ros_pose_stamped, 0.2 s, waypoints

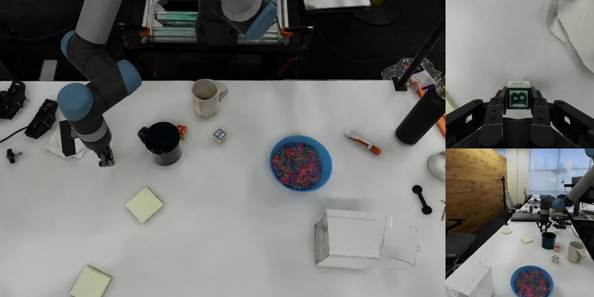R 477 -309 57, 0 0 -100, -96 -27 0, 28. Camera 964 19 1060, -45 0 -89, 0 100 0
pose: {position: {x: 0.4774, y: -0.3085, z: 0.0572}, orientation: {x: 0.796, y: -0.605, z: 0.001, w: 0.000}}
gripper: {position: 0.0277}

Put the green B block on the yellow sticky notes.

pose: {position: {x: 0.5778, y: -0.2309, z: 0.0673}, orientation: {x: 0.885, y: -0.465, z: 0.001, w: 0.000}}
gripper: {position: 0.0003}
